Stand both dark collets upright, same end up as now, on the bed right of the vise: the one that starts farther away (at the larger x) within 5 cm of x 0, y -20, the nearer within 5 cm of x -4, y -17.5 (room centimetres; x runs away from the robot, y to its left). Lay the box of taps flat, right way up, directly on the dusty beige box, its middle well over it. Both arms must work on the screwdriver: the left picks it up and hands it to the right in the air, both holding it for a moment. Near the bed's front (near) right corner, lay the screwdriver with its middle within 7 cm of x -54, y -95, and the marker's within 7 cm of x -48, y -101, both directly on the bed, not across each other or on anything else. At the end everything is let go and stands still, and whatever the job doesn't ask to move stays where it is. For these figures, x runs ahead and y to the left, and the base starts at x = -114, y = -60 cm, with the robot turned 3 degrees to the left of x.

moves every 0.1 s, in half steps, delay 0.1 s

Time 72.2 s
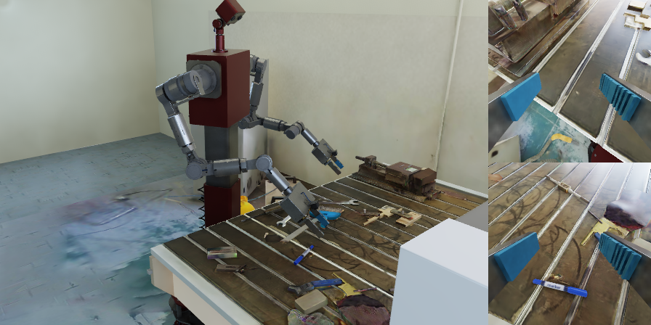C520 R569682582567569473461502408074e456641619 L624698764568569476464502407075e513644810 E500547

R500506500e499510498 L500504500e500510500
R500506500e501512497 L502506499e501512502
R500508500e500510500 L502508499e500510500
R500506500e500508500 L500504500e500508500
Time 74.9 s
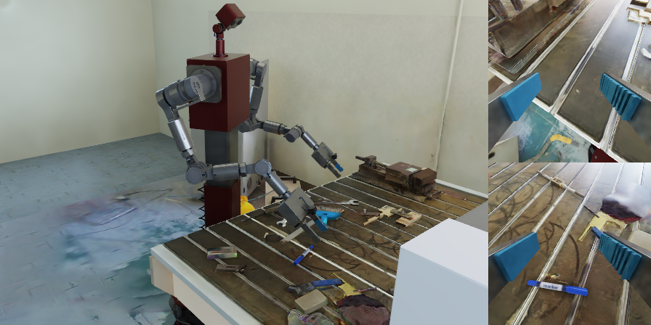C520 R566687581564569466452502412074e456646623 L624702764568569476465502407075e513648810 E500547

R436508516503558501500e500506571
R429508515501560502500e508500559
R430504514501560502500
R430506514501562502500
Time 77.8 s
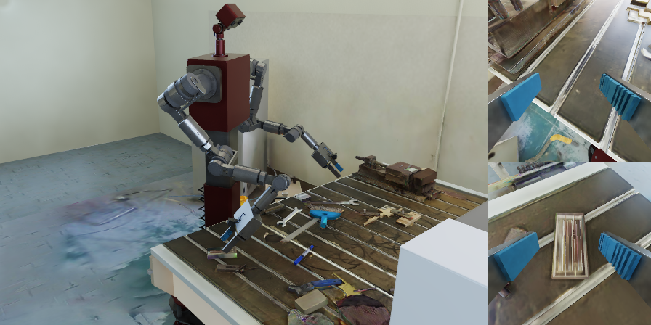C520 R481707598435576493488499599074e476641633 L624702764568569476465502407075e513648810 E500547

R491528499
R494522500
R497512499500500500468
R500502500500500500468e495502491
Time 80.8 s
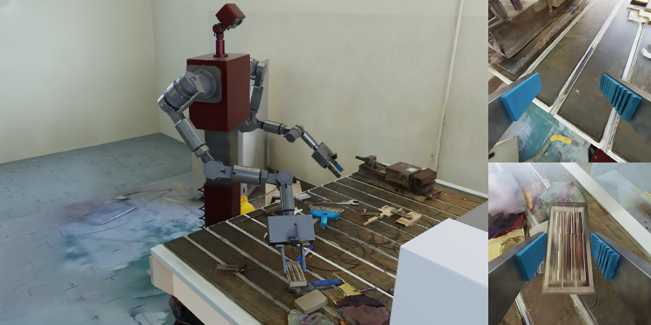C520 R541695535510576436401500485051e473635606 L624702764568569476464502407075e513648810 E500547

R549532443499462498490
R526560473499484498490
R510552492500494500490
R506532500
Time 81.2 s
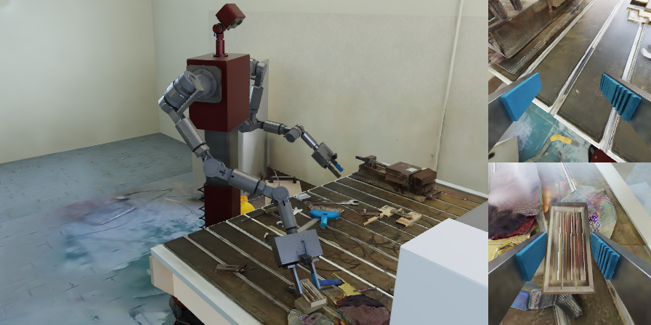C520 R549703524525576440407500462051e474632600 L624702764568569476464502407075e513648810 E500547

R503524501
R500520500
R500510500
hold
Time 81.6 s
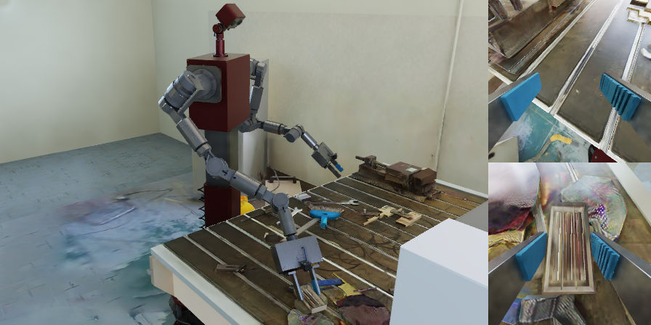C520 R549708524525576440408501462051e476631601 L624702764568569476464502407075e513648810 E500547

hold
hold
R500502500500500500525
R500502500500500500525
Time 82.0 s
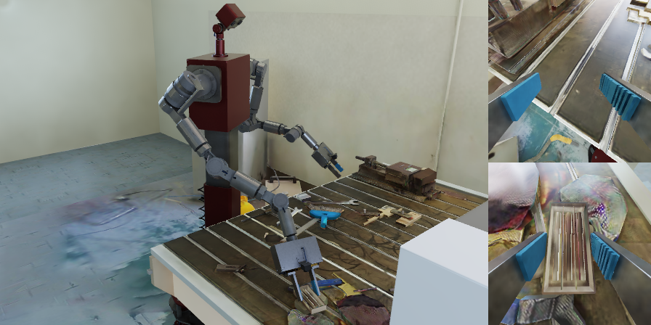C520 R549708524525576440408500462058e476631601 L624702764568569476464502407075e513648810 E500547

R500500500500498500509
hold
hold
hold
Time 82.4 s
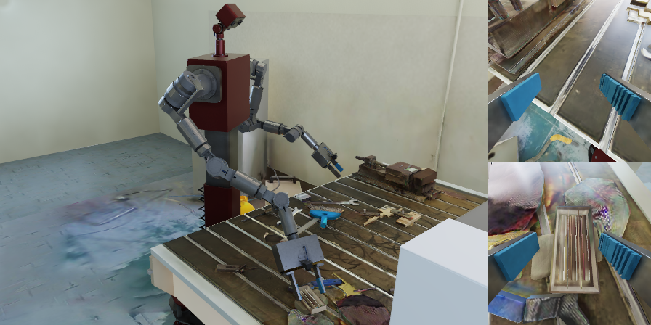C520 R551707525527575440408501461074e476631601 L624702764568569476464502407075e513648810 E500547

R498474507
R494446513
R491430538509510501500
R494420562516518498500
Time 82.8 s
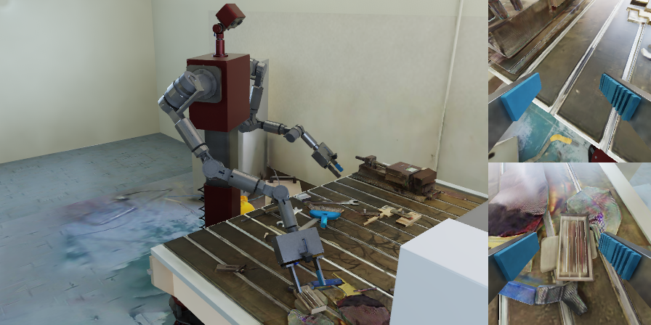C520 R549700527525576441407501462074e474632601 L624702764568569476464502407075e513648810 E500547

R495458586528530500466
R504494604538538498466
R513504611542540497487
R509508606542540497500
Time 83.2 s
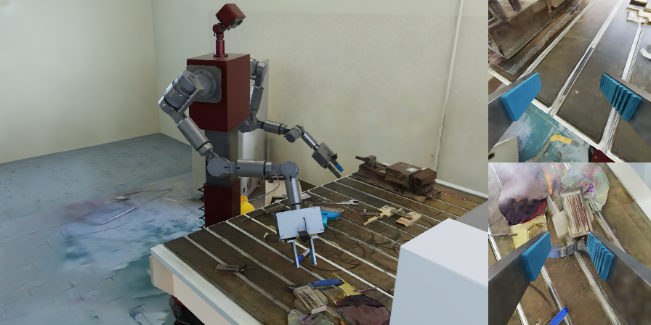C520 R549692546514588455401509487044e479631604 L624702763568569475464502407075e514648810 E500547

R513510611542542497500
R513510609542542497500
R512508607541540495500
R511508610542540497500
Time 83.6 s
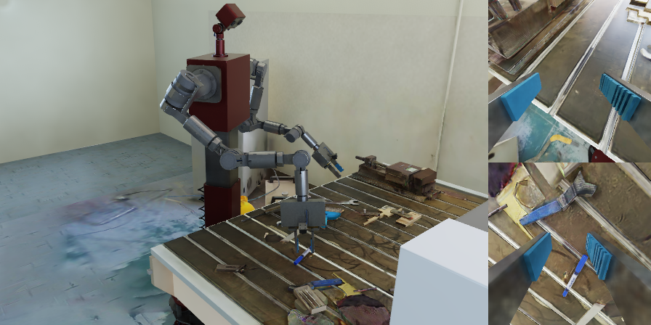C520 R551694569506598481403510522042e489627610 L624702763568569475464502407075e514648810 E500547

R512514607542540497500
R510518603539538495500
R508536570525524499500
R504552537513510499500
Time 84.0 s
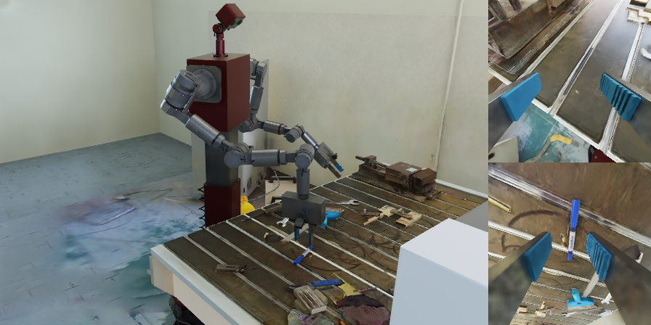C520 R553698591507599508414501551042e492627614 L624702763568569475464502407075e514648810 E500547

R501530514506504498500
R500508504
hold
hold
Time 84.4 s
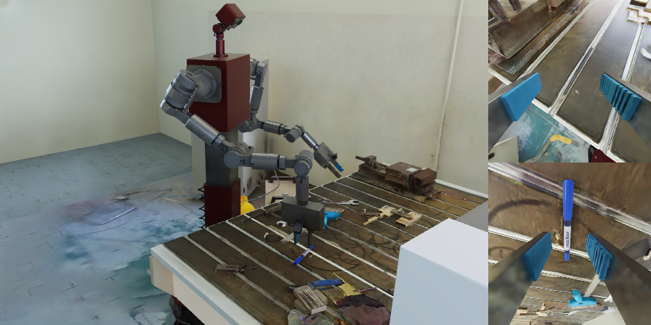C520 R553703594507599512416500554042e492627615 L624702763568569475464502407075e514648810 E500547

hold
R508524503500506500500
R514550509500512500500
R510550509500508500500
R504540505
R503530501
